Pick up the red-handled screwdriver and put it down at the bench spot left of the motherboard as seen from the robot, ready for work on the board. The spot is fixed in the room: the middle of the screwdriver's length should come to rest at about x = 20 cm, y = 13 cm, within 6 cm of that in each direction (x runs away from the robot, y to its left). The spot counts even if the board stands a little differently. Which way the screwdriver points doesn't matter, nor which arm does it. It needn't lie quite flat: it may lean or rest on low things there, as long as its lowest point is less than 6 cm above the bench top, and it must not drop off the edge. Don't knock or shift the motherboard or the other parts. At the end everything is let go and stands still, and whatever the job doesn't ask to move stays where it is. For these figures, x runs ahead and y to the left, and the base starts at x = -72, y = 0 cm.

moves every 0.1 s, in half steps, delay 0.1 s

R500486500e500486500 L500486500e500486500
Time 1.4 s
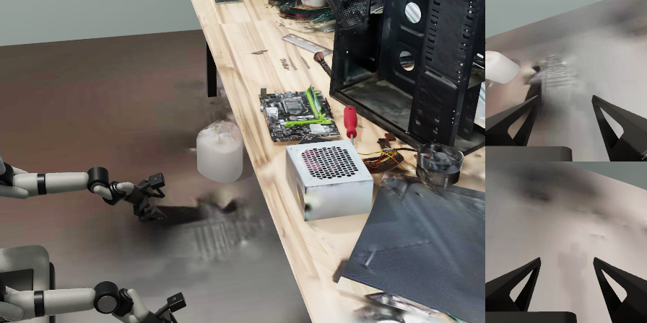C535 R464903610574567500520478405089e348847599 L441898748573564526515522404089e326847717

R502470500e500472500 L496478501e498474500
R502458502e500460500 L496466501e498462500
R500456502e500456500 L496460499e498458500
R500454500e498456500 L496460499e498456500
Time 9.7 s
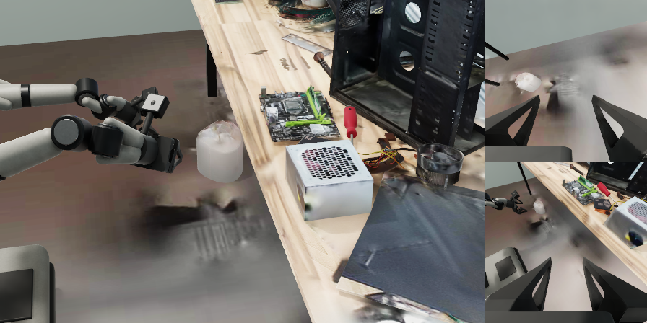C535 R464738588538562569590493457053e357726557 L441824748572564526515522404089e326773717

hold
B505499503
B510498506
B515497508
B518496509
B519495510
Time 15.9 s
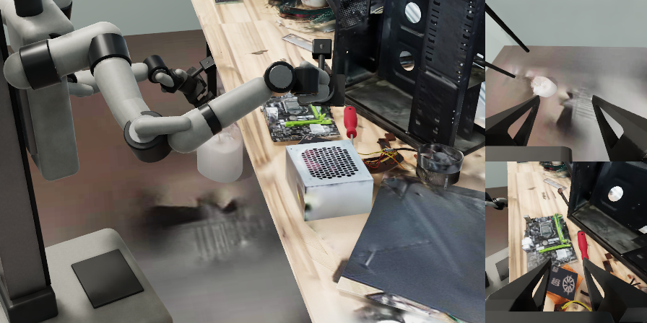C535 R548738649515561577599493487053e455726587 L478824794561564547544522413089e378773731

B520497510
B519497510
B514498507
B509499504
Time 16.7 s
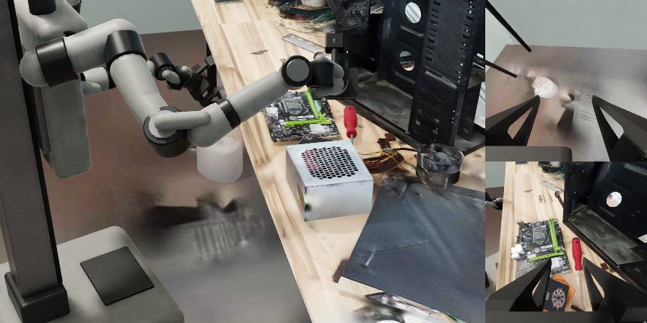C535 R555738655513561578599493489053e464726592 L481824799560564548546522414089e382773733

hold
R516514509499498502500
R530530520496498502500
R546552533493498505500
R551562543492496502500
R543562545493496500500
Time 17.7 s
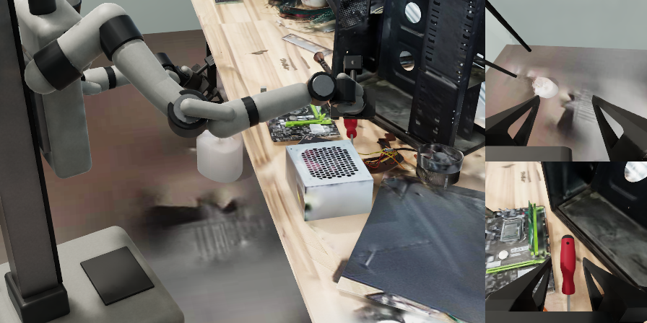C535 R566761666507568573600497493053e473726609 L481824799560564548546522414089e382773733

R506530513498502499500
R507520508
R506512506
R506506501
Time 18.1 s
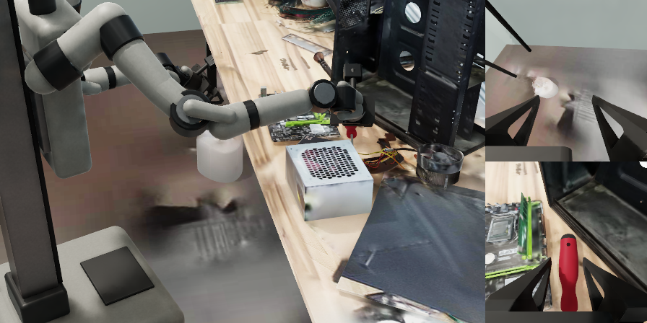C535 R566766668506569573600498493053e474728612 L481824799560564548546522414089e382773733

R504504500
R504500500
R504500500
R503500502
R503500502
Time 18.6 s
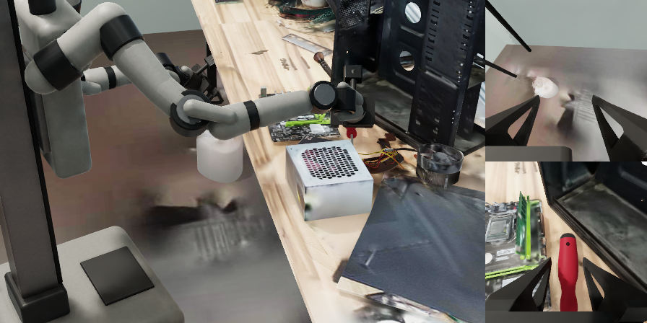C535 R567767668507569572600498493053e474728612 L481824799560564548546522414089e382773733

hold
hold
hold
hold
R500498500500500500460
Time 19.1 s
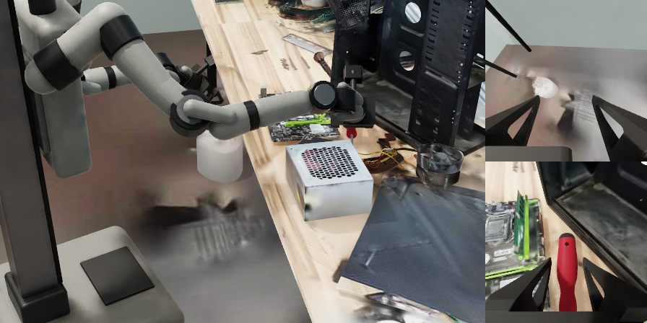C535 R567767668507569572600497493053e474728612 L481824799560564548546522414089e382773733

R500498500500500500460
R500498500500500500460
R500498500500500500467
R500498500500500500467
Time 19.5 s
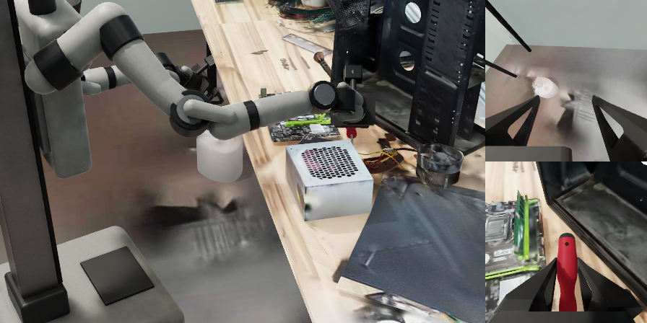C535 R567767668508569572600497493033e474728612 L481824799560564548546522414089e382773733

R500498500500500500467
R492462507
R482426515
R463396516504498498490
R452392503505500496490
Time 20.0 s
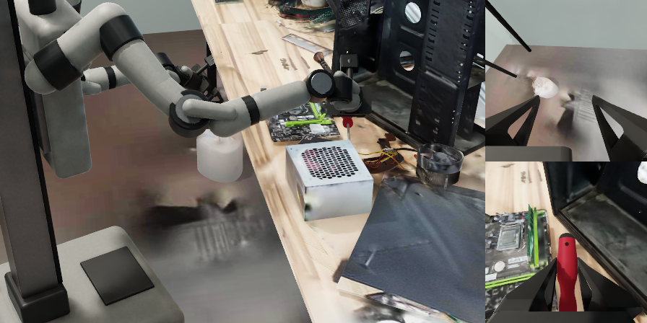C535 R564759672506568573600497494033e473727609 L481824799560564548546522414089e382773733

R470434492
R491490488
R501514487500504504490
R500508493
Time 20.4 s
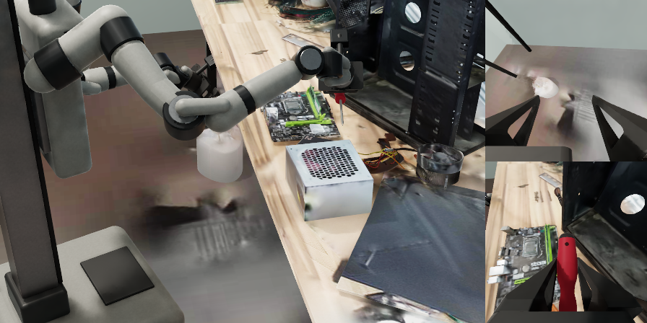C535 R559746673508567574600494495033e472724603 L481824799560564548546522414089e382773733

R501500494
R501500494
hold
hold
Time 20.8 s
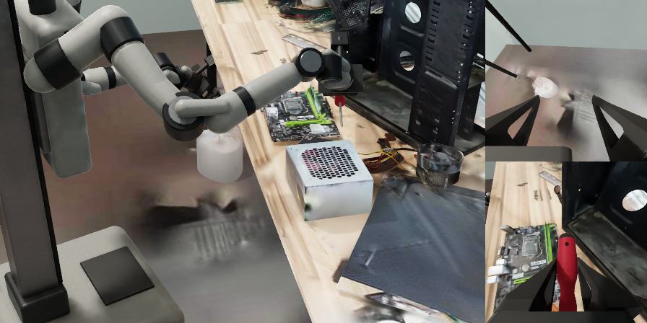C535 R559748672508567574600495494033e471724603 L481824799560564548546522414089e382773733

R501496498
R500494500
R500496500
hold
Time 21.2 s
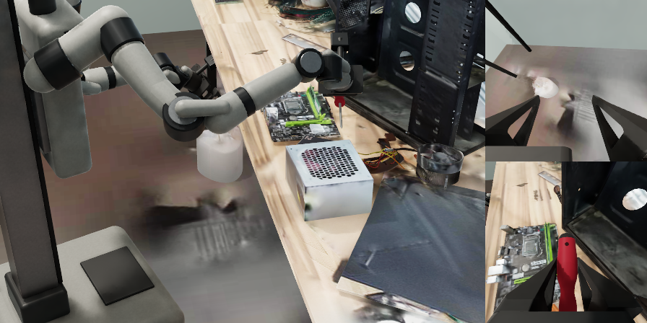C535 R559748672508567574600495494033e471724602 L481824799560564548546522414089e382773733

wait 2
R480494511
R459492523
R435492546500504500490
R426496557502508501490
R423498582501510503490
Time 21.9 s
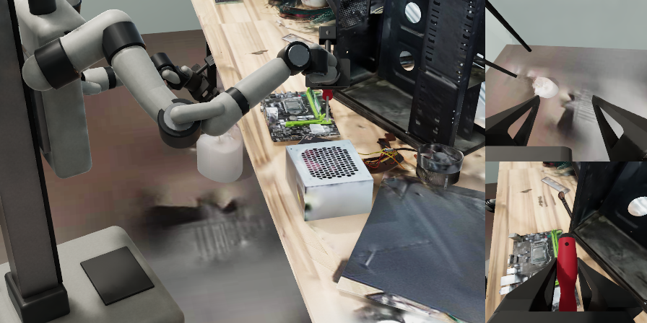C535 R550745679511565575599495490033e469727600 L481824799560564548546522414089e382773733

R428502597501516503490
R435500617502518501490
R439494631504518500490
R454490633503522499490
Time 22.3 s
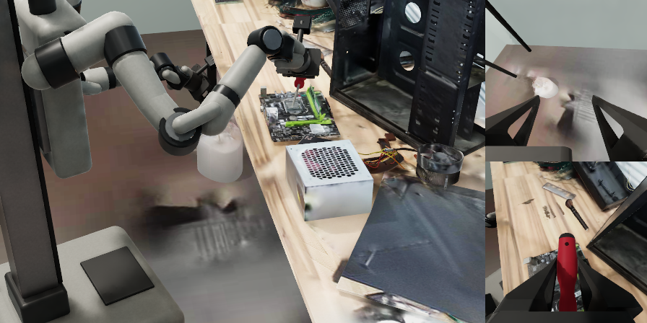C535 R538748696519566572597497477033e469735607 L481824799560564548546522414089e382773733

R461482637502522497490
R464486639504522498490
R471492640503526499490
R477510629499526502490
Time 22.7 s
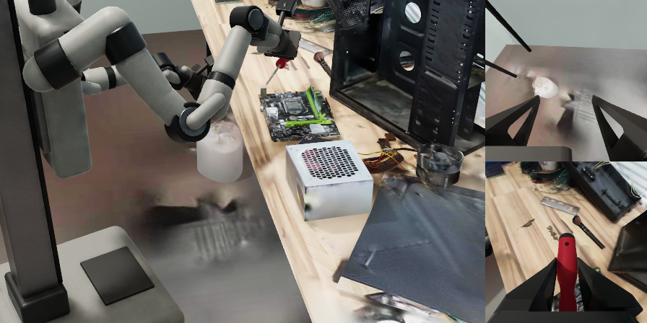C535 R531749724535567566590496456033e469745634 L481824799560564548546522414089e382773733

R475516624499520502490
R486530593499514502490
R490548570499508502490
R496552544499504502490e487502523
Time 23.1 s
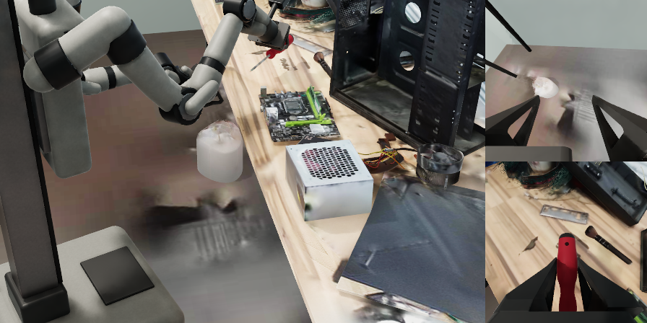C535 R528754742541568560584497447033e465748654 L481824799560564548546522414089e382773733

R496558523496504502490e493504505
R496542514
R497530510
R496520507
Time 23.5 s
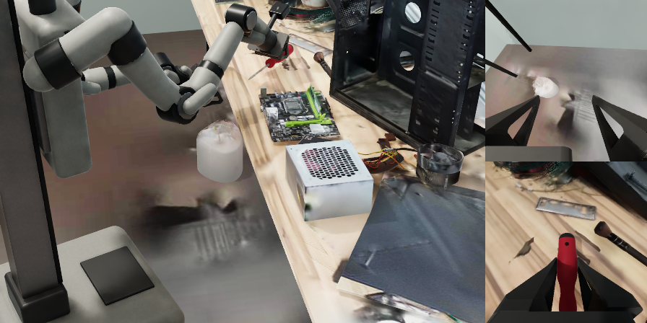C535 R528764746542570558583497444033e463749657 L481824799560564549546522414089e382773733

R497514505
R500506504
R498502503
R497500505
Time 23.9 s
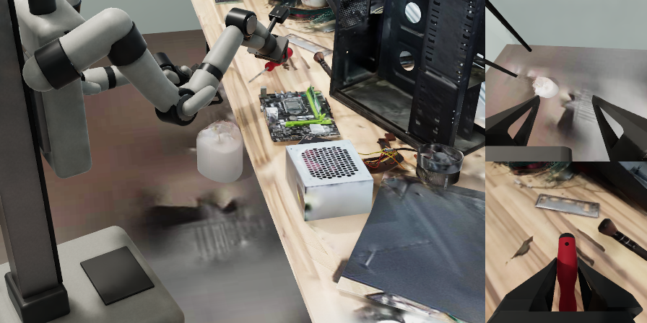C535 R528766746542570559583497444033e463750657 L481824799560564549546522414089e382773733

R497498505
R497498505
R497498505
R498498503
hold
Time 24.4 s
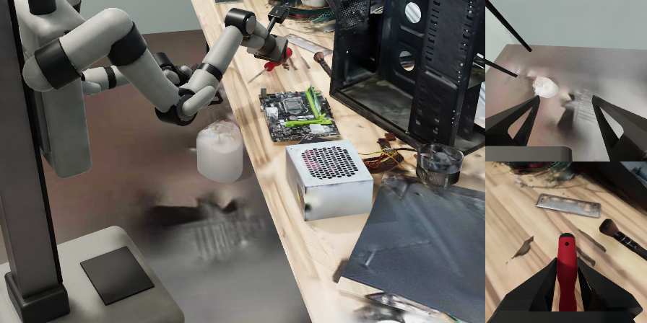C535 R528766747542570559583497445033e463750657 L481824799560564549546522414089e382773733

hold
R499498502500498500528
R499498502500498500528
R500498500499500502525
R499502497499500502506
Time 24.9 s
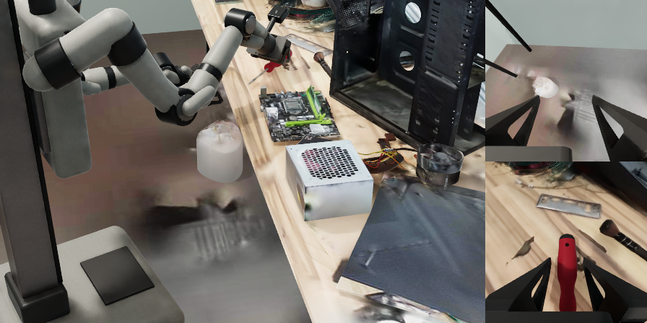C535 R528766747542569559583496445057e463750657 L481824799560564549546522414089e382773733

hold
hold
hold
R494460490
R486422480504500500500
